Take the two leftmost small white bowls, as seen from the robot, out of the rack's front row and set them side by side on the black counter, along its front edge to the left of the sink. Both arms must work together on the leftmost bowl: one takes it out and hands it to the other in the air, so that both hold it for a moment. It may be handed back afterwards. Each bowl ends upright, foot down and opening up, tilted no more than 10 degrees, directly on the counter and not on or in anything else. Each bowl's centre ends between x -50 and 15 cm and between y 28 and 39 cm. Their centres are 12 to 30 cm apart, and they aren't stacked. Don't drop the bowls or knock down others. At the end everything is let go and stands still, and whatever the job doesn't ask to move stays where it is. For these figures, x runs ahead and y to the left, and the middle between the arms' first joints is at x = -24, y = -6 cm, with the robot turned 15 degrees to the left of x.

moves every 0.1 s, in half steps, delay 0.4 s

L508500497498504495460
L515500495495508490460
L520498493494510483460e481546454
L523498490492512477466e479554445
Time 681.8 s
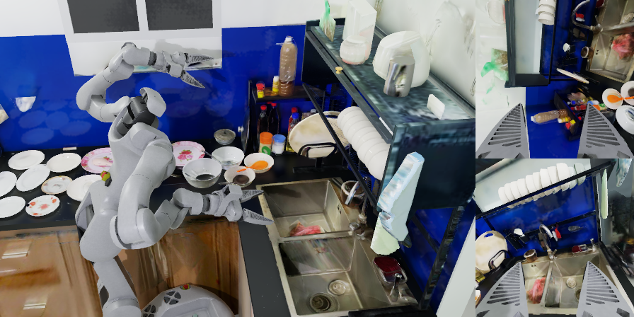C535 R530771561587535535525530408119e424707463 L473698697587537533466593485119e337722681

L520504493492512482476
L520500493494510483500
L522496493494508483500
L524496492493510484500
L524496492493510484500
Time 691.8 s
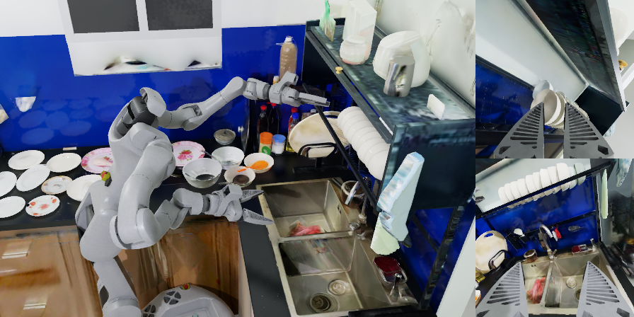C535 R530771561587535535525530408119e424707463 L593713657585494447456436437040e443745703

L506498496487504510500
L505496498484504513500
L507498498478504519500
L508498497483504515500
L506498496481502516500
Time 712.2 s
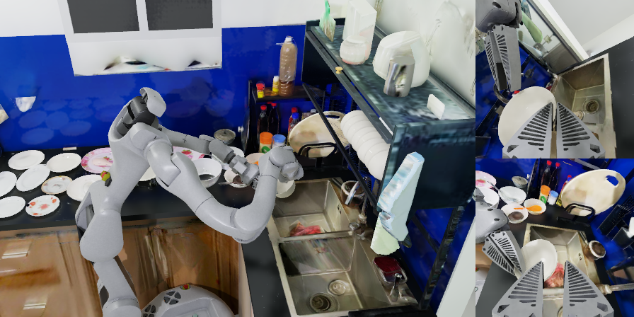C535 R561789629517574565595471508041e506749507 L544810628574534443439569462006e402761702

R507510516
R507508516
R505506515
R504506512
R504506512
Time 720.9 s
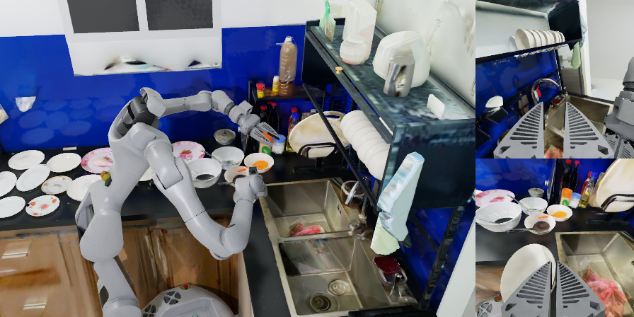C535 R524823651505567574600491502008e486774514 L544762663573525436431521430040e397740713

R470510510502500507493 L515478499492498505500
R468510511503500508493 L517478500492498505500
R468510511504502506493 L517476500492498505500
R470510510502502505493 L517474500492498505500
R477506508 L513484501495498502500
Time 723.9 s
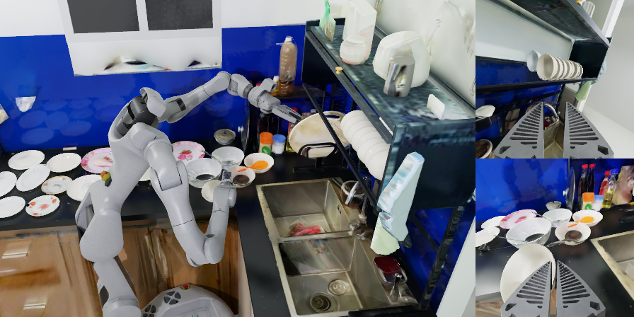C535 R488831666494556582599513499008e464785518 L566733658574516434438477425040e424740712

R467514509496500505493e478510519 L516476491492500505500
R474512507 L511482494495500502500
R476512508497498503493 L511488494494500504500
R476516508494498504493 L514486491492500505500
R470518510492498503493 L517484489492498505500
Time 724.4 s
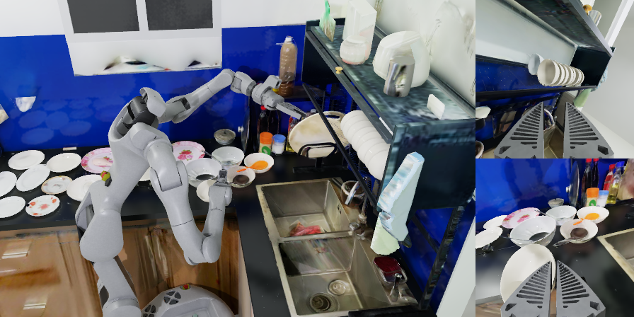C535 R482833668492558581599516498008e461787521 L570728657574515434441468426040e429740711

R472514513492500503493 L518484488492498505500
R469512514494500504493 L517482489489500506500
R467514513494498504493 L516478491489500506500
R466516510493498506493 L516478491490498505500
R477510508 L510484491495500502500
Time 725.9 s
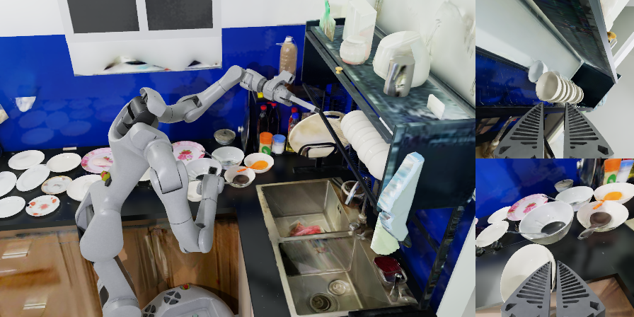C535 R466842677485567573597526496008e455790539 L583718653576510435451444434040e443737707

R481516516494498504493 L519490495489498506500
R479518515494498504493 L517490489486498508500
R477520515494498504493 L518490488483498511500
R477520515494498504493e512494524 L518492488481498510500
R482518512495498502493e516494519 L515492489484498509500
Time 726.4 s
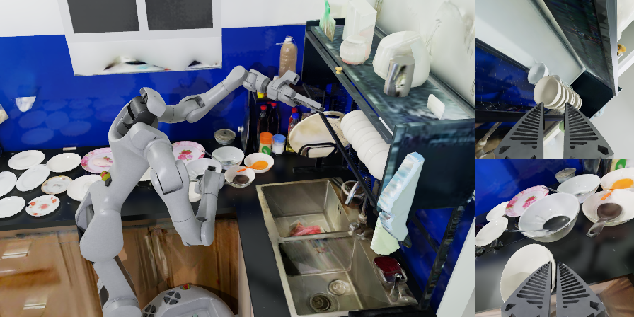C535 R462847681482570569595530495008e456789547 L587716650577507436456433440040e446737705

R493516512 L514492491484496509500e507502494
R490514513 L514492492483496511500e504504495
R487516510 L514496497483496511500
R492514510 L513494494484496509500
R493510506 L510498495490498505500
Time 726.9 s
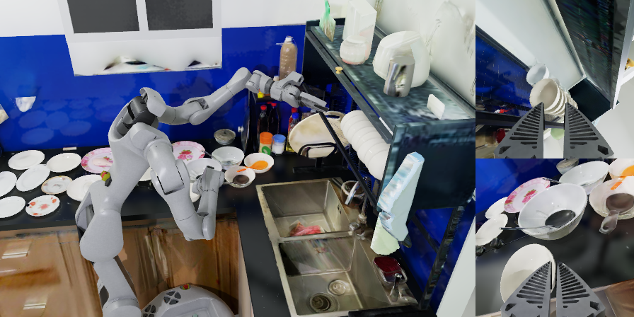C535 R458851685479573566594533494008e457788552 L591714648578505437464422449040e450738702

R494510504 L508498497490498505500
R494512504e514498501 L508496497486498508500
R494512504e516498502 L508496495486496509500
R501512503 L510496495486496508500
R499512504 L508496495487498506500
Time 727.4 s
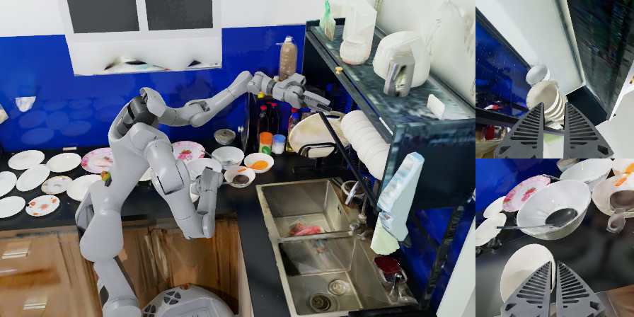C535 R456854687479573566594533493008e456788553 L594713647579503439471414458040e452740700

R495512502 L506496496490498505500
R495510502 L505498498490498505500
R496512500 L506498496490498505500
R497512501 L506498496492498505500
R497510501 L506496496492500503500
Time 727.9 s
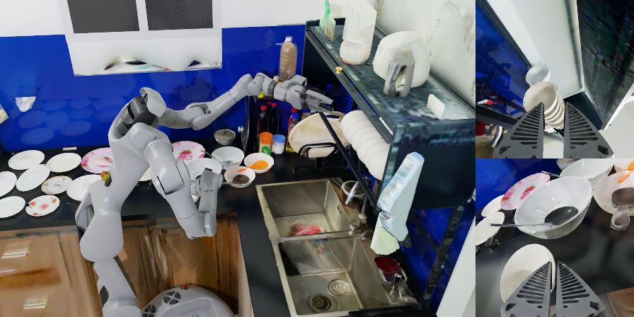C535 R456856688479573566594533493008e458788553 L596712646581502441478408467040e453742698

R497510501 L505494498
R495512502 L505496498
R497512501 L503492497
R497510501 L501494496
R497508501 L501496498
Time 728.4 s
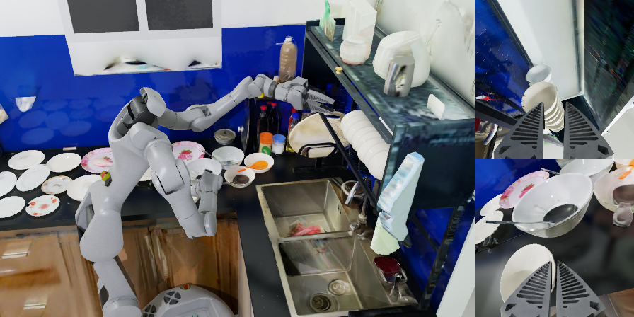C535 R455859688479573566594533493008e458788553 L597712646581501442482405473040e453744697

R496506500 L501496498
R496502500 L501496498
R496502500 L501496498
R496502500
R498502499
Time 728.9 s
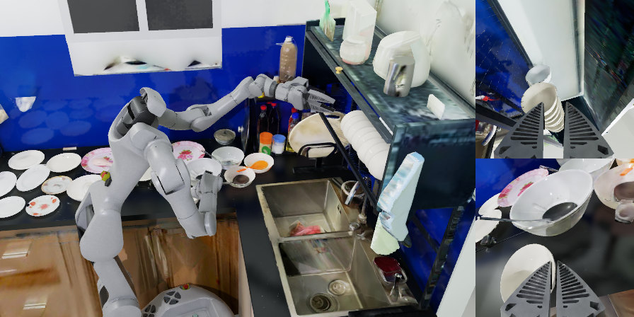C535 R455861688479573566594533493008e458788554 L597712646581501442482405474040e454744696

hold
hold
hold
hold
R498506499
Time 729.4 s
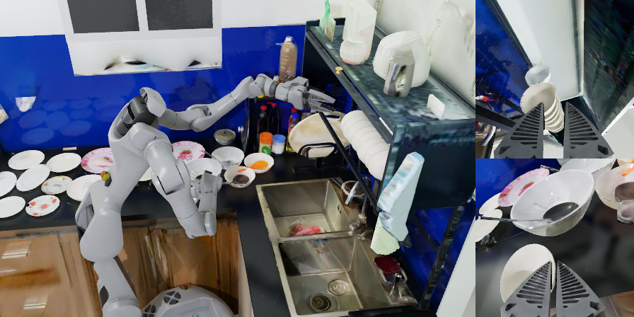C535 R455861688479573566594533494008e458788554 L598711646581500442482405474040e454744696

R498508499
R500500500
R500500500
hold
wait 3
R503500499500500500529
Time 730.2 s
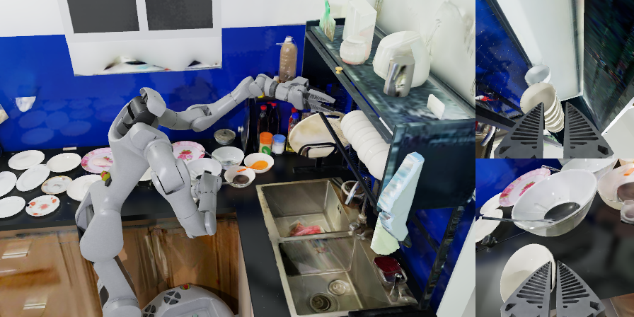C535 R454861689479572566594533494008e458788554 L598711646581500442482405474040e454744696

R503500499500500500529
R501500498500500500521
R500500500
hold
hold
hold
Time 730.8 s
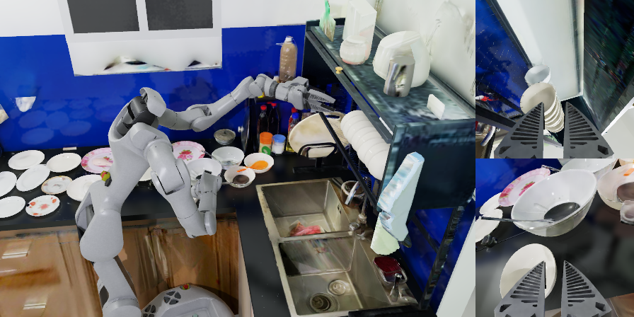C535 R455861689479573566594532494034e458787554 L598711646581500442482405474040e454744696

R502492494
R504484489
R509468478
R506456468
R510450457504502501500
R514448452506502502500
R528448440507504503500
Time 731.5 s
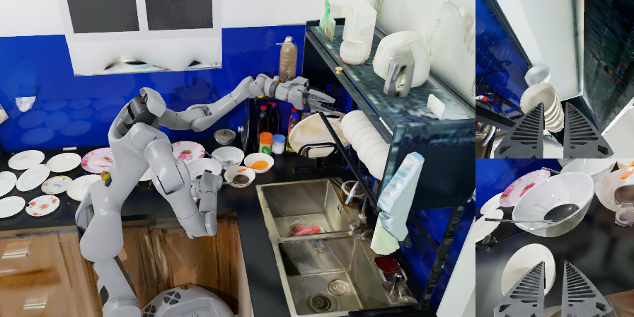C535 R456858687479573566595532495035e458788552 L598711646581500442482405474040e454744696

R537444433510504502500
R542444424514506503500e526492390
R546442421518506505500e524482376
R559444420519508501500
R550444421518508503500
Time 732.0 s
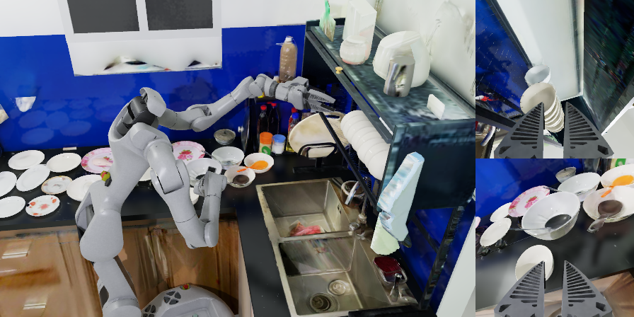C535 R462844677481569570594533494035e460789540 L598711646581500442482405474040e454744696

R546444421518508503500
R544444420520508503500
R542446420518506505500
R539450421514506503500
R530460439512504502500
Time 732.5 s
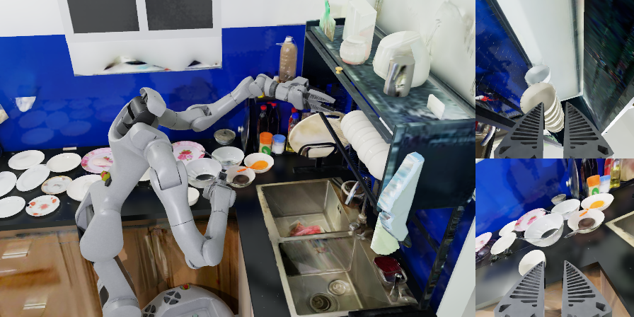C535 R476827658484556581593535494035e464783512 L598711646581500442482405474040e454744696

R517470451509502504500
R508486473505502504500
R497500490
hold
hold
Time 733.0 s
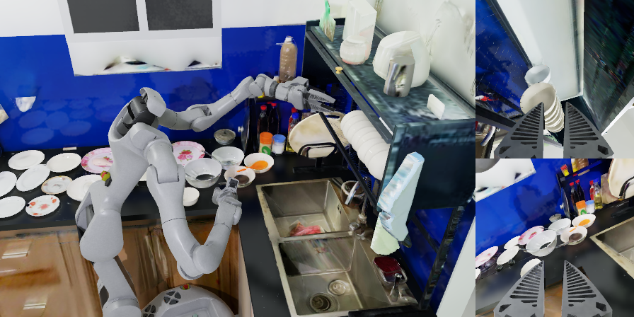C535 R488813641488543589593537494035e462770489 L598711646581500442482405474040e454744696

hold
L510500491
L519502484
L517502489
L517500489
L522502487
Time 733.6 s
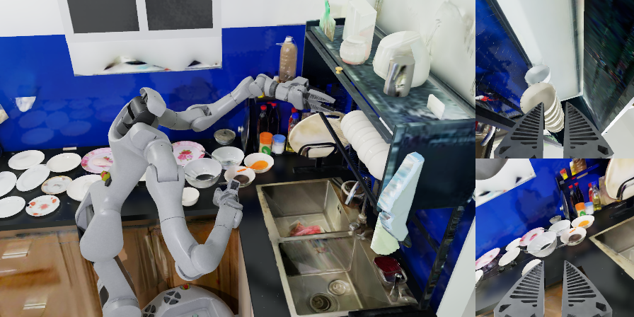C535 R488812639488542590592538494035e461767486 L598711645581500442482405474040e454743696

L524502483
L524502483
L524502483499500502500
L520500488
L520498488
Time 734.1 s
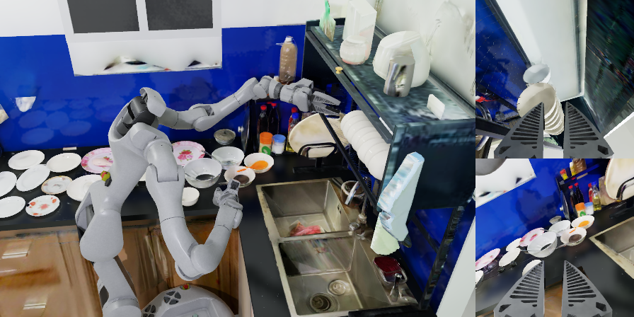C535 R488812639488542590592539494035e461767486 L603711641581500442482405474040e458742694

L521500485
L524502483
L524500483
L524500483
L515500489
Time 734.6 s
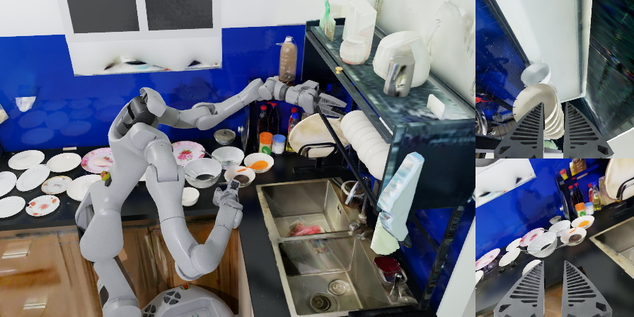C535 R488812639488542590592539494035e461767486 L608712637581500441482405475040e462738692

L515500489499500497500
L518500486
L522502483
L518498488
L516498487
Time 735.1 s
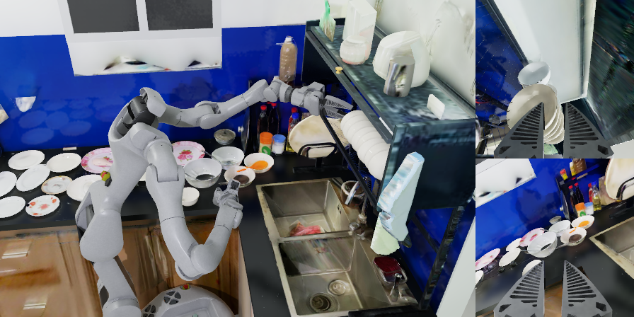C535 R488812639488542590592539494035e461767486 L613712633581500441482405475040e465735689

L518500486
L512500492500500500460
L504498500500500500460
L500500500500500500480
L500502500502500501494
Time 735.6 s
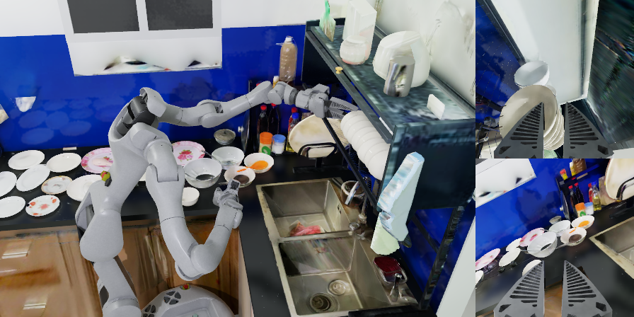C535 R488812639488542590592539494035e461767486 L617712629581499441481405476040e468732687

L500502500502500501494
L500500500500500500494
L499498502
L499494504
L495480513
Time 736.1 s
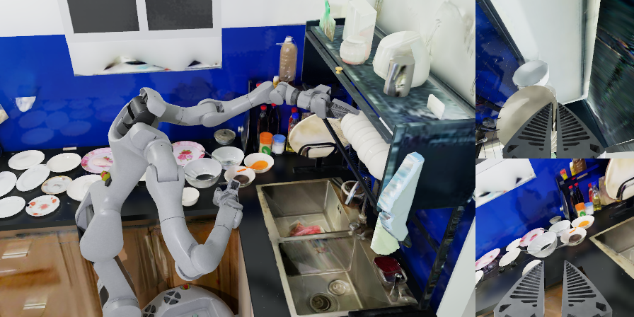C535 R488812639488542590592539494035e461767486 L618712629581499441481405476005e469731686

L494468521
L489456528
L485452533
L485454528
L488462521
L493476512
L496488505
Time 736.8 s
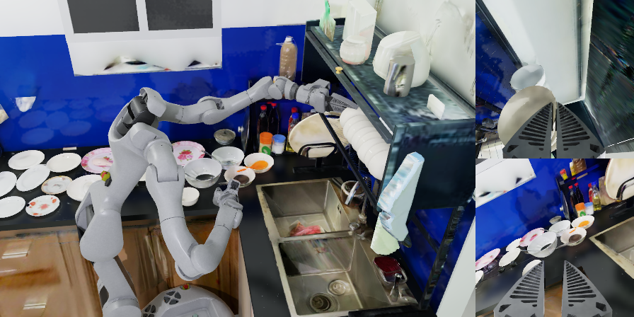C535 R488812639488542590592539494035e461767486 L617706633581499441482405476005e469729688

L497494503e502506494
L499496504
L500504494
L499506497
hold
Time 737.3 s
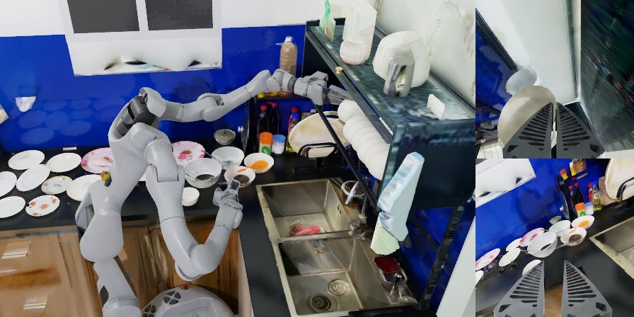C535 R488812639488542590592539494035e461767486 L615700637581499442481405476005e469726689

hold
hold
hold
hold
hold
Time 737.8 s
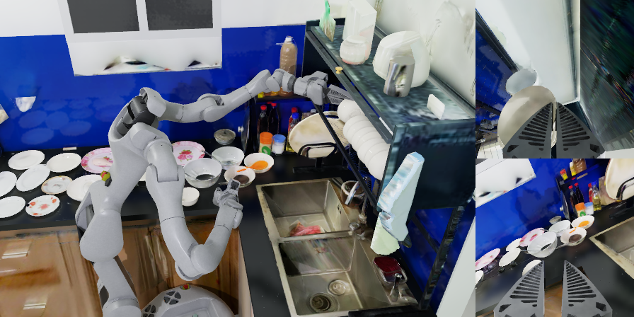C535 R488812639488542590592539494035e461767486 L615700636581499441481405476005e469727689

L489500502
L477500504
L481500504
L481502505
L476498508502498501495
L473498509
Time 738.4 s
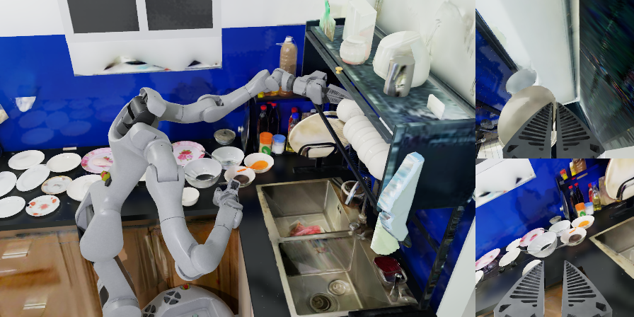C535 R488812639488542590592539494035e461767486 L613700637581499441481405476005e468729689

L471500508
L471500508501500498495
L483502506
L483502506502498501495
L474502505
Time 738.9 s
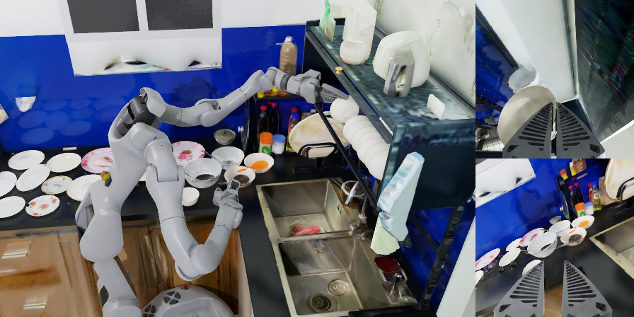C535 R488812639488542590592539494035e461767486 L607700637581500441482405474005e465735690

L471500508503500499495
L473504509
L471502508503498499495
L470502506
L471502508503498499495
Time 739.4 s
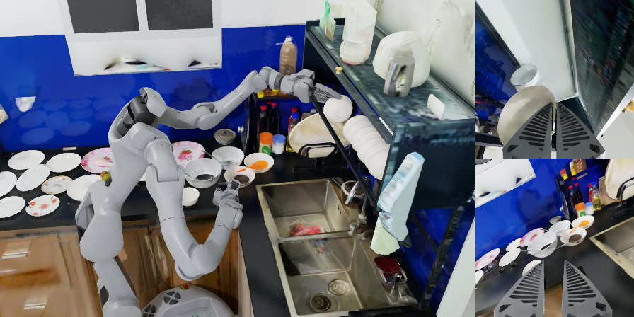C535 R488812639488542590592539494035e461767486 L601700638581501442481406472005e461740692

L477504508
L477504508502500501495
L476506508504498501495
L471506508504498500495
L471506508503498499495
